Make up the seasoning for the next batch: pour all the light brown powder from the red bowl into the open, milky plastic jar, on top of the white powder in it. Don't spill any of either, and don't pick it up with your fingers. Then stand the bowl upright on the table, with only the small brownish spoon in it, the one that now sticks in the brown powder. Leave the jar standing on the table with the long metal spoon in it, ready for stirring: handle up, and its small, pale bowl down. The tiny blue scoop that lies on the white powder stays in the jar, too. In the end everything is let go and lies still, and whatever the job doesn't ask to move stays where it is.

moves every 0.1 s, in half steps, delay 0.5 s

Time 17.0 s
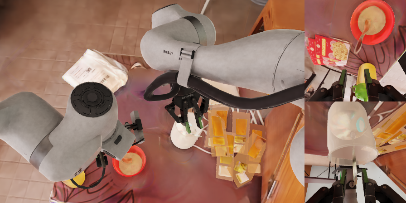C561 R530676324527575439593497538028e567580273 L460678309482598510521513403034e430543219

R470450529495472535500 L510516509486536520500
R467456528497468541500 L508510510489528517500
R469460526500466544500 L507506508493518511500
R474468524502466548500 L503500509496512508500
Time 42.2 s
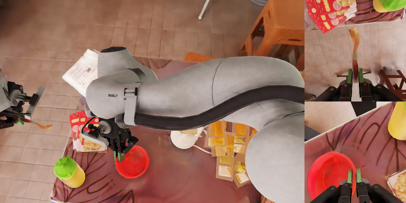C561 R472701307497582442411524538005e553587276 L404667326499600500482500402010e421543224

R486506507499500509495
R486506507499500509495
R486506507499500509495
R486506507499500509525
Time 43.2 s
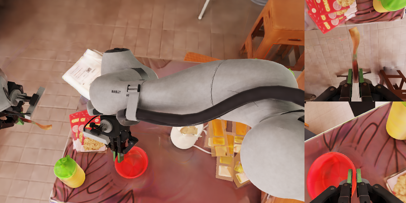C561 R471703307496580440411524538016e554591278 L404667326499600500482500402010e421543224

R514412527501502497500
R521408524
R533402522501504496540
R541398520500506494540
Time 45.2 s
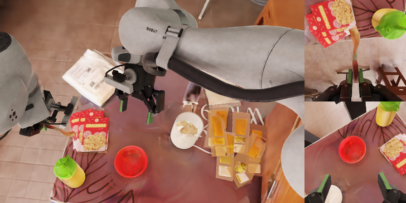C561 R488670328484580443417520551085e564580273 L424669321489599501482499402010e423543219

R568484519499512492500 L575518478505502513491
R568484519499514492500 L578522480505502513491
R565484518499514492500 L572526482503502514491
R562484515499514492500 L567528485503500514491
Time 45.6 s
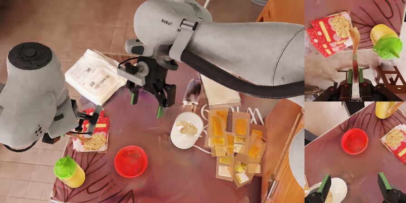C561 R494670333481581444420520556085e567580273 L436671318484599503483500402010e425543218

R557484512499514492500 L559528488503500514491
R552486510499516492500 L556526491501500515491
R548486509499516490500 L551524495501500516491
R546486510499518490500 L548522498501500516491
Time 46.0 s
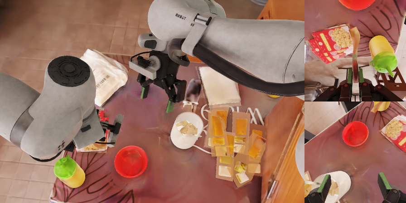C561 R502670338478581446423520561085e569580273 L447673314477597506482501402010e428543218

R543488508501518489500 L544520500500500517491
R538488506501518489500 L539516502500500517491
R532488502501516491500 L529510505498500513491
R525490498501512491500 L525508504498498513491
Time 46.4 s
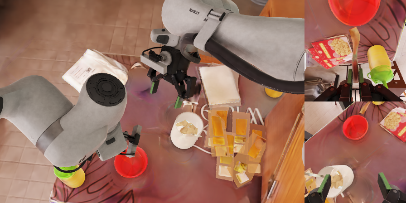C561 R508669341475581447427520565085e572580272 L455677311470595508482503402010e431543222

R519490493499510492500 L521506505498498513491
R516492492499508492500 L520506504498500513491
R514492491499506492500 L518506504498500511491
R516492490499506492500 L518506504498500511491
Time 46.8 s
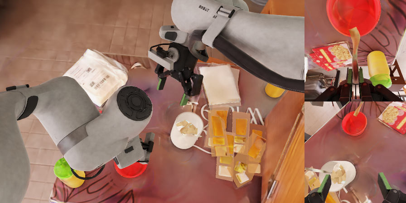C561 R512669344473581448431521570085e573580272 L461679309464593510481503402010e434543226

R514494491499504492500 L518506504499500511491
R511496490500504494500 L520506504500500513491
R507498489 L516504505499500511491
R504500492 L513502506497500510491
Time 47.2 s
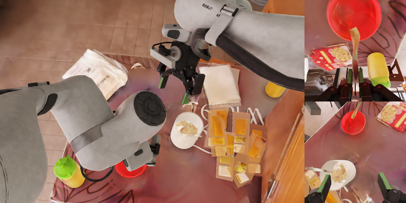C561 R512668344472581449433522571085e574580272 L463680309460591510482503402010e436543229

L506500506498500505491
L504500507
R497504503 L503498508
R497502503 L503498508
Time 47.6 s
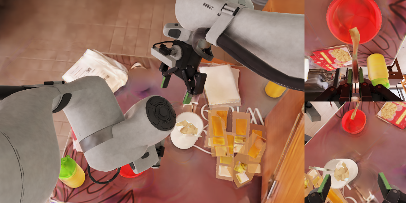C561 R514667343474582449435524572085e574578271 L465681308457589511482503402010e438544231

L502498506
L503500503
hold
hold
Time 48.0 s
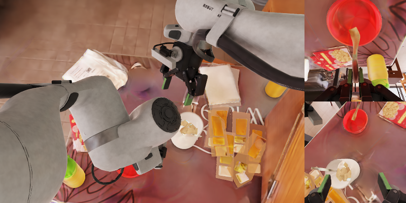C561 R514668343474582449435524572085e574577270 L466682308456589511482503402010e439544232

hold
hold
hold
hold
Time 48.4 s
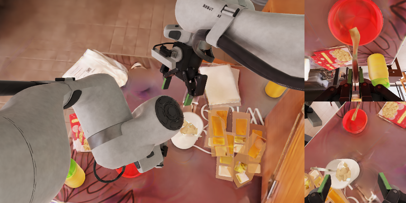C561 R514668343474582450436524573085e574577270 L466681309455589510482502402010e439544233

hold
hold
L502516499
L506534498
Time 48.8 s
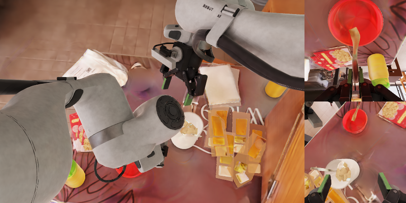C561 R514668343474582450436524573085e574577270 L466682309455589510482502402010e439544234

L508552497
L511568496
L512568498
L510562499
L509550501
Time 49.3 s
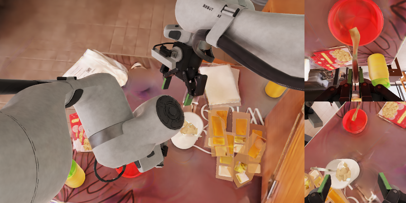C561 R514668343474582450436524573085e574577270 L466682309454588510481502402010e440545235

L510538505
L510526505
L510516505
L510510505
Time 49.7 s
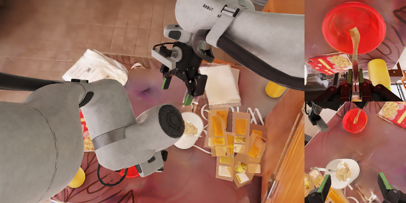C561 R514668343474582450436524573085e574577270 L466690308453588510481501402010e442546241

L508508504
L508508504501498496523
L505508502501498497523
L503506501499500498521
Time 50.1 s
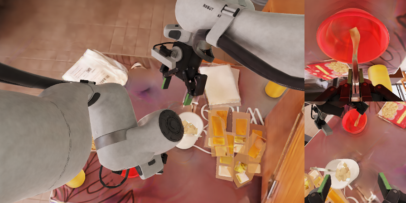C561 R514668343474582450436524573085e574577270 L466694308453588510481501402010e444547245

L502504499499500498512
L502484499
L504464501
L508426497500500500540
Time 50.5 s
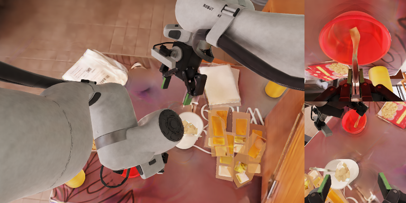C561 R514668343473582450435524573085e574577270 L467695309454588510482502402020e444548245

L510394492498500501540
L512362485496502501540
L514344480497502503540
L512358475496504501531
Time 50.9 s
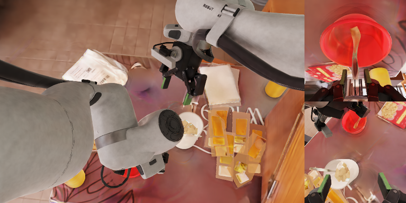C561 R514668343473582450435524573085e574577270 L468695309455588511482502402032e444547244

L510380473496504501521
L505424471496504501512
L501458472494502502500
L498480471492502501500
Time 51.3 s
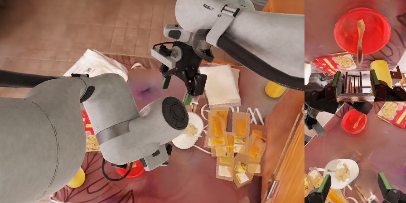C561 R514668343473582450435524573085e574577270 L470681311455589510484503401064e441545236

L499492473490502501500
L499492473490502501500
L500492475492502501500
L499490479494502500500
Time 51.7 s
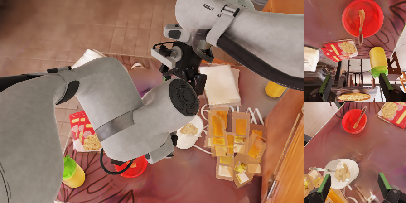C561 R514668343473582450435524573085e574577270 L472667311455588513483506402085e437543227

L500490487
L499492492
L499496496
hold
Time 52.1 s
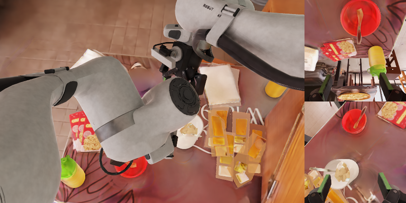C561 R514668343473582450435524573085e574577270 L471667310454588511483503402085e436543225

L497504499
L497504499
L497504499
hold
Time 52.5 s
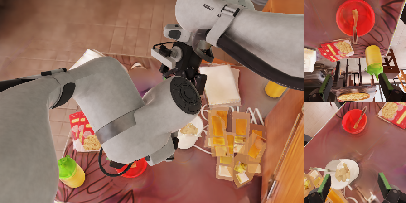C561 R514668343474582449435524573085e574577270 L472665308455589510482502402085e436543224

hold
hold
hold
hold
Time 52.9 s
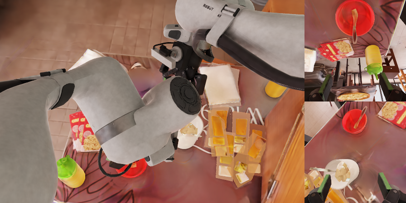C561 R514668343474582449435524573085e574577270 L471665308454588510482501402085e436543224

hold
hold
hold
hold
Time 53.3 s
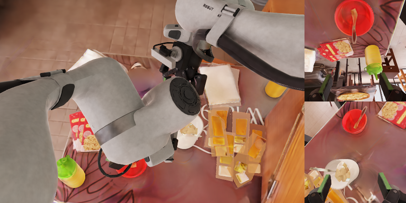C561 R514668343474582449435524573085e574577270 L471666308454588509482501402085e436543224

hold
hold
hold
hold
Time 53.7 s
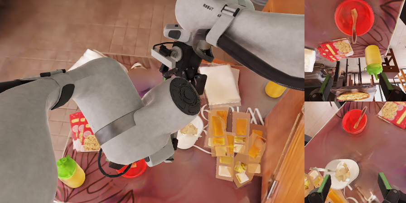C561 R514668343474582449435524573085e574577270 L471665308454588509482501402085e436543224

hold
hold
hold
hold
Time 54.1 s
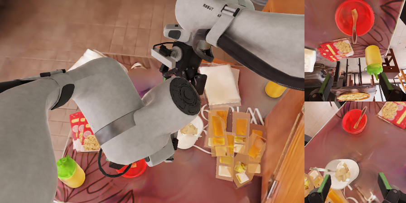C561 R514668343474582449435524573085e574577270 L471666308455589510482501402085e436543224

done
